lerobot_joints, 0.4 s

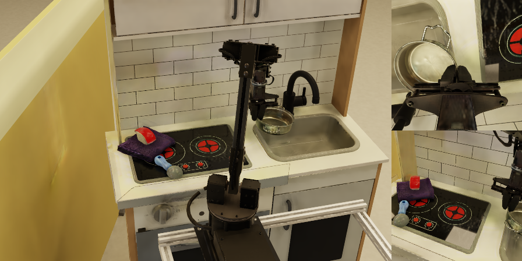R joints -25 23 4 0 60 -17, 335 -158 67, 2 -1 -100, 14 99 0, 6. Camera -769 246 784, 82 -18 -55, -22 -98 0
{"j1.pos": -25.1, "j2.pos": 23.1, "j3.pos": 3.8, "j4.pos": -0.1, "j5.pos": 59.9, "j6.pos": -17.0, "grip.pos": 11}

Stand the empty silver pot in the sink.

{"j1.pos": -32.1, "j2.pos": 28.4, "j3.pos": -3.0, "j4.pos": 0.1, "j5.pos": 62.1, "j6.pos": -18.5, "grip.pos": 0}
